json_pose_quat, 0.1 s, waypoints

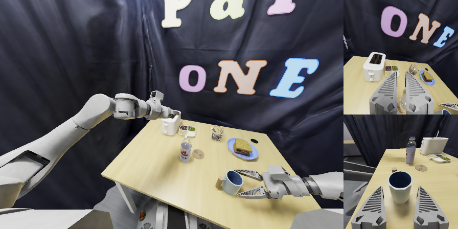R 162 -333 77, 32 76 -57, 92 -39 -1, 119. L 427 0 351, 67 -56 -48, -47 -83 31, 30. Base. Camera -119 25 660, 87 0 -50, 0 -100 0
{"right": {"position": [0.162, -0.333, 0.077], "rotation": [0.258, -0.741, -0.486, -0.386], "gripper": 0.119}, "left": {"position": [0.427, 0.000, 0.351], "rotation": [0.256, 0.847, -0.145, 0.442], "gripper": 0.030}, "base": [0.000, 0.000, 0.000]}

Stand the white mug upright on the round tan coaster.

{"right": {"position": [0.164, -0.321, 0.064], "rotation": [0.256, -0.740, -0.492, -0.381], "gripper": 0.120}, "left": {"position": [0.428, 0.001, 0.351], "rotation": [0.252, 0.849, -0.144, 0.442], "gripper": 0.031}, "base": [0.000, 0.000, 0.001]}
